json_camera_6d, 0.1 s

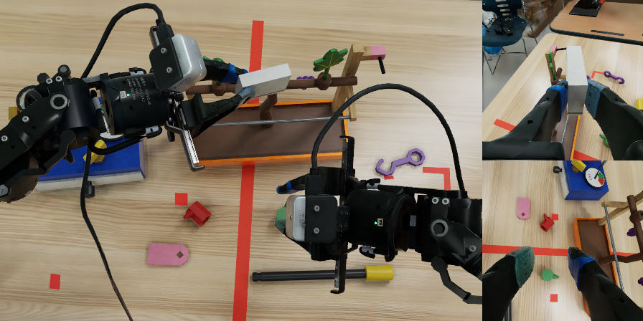R 46 54 696, -75 -4 66, 6 -100 0, 29. L 5 -83 664, 91 -20 36, 30 92 -25, 15. Camera 910, 0 -33 -94
{"right": {"position": [0.046, 0.054, 0.696], "rotation": [-0.659, -0.041, -0.751, 0.056, -0.998, 0.005], "gripper": 0.029}, "left": {"position": [0.005, -0.083, 0.664], "rotation": [0.277, -0.333, -0.901, 0.302, 0.921, -0.247], "gripper": 0.015}}

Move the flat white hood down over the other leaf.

{"right": {"position": [0.047, 0.054, 0.696], "rotation": [-0.660, -0.041, -0.750, 0.056, -0.998, 0.005], "gripper": 0.029}, "left": {"position": [0.024, -0.114, 0.660], "rotation": [0.278, -0.382, -0.881, 0.367, 0.890, -0.270], "gripper": 0.000}}
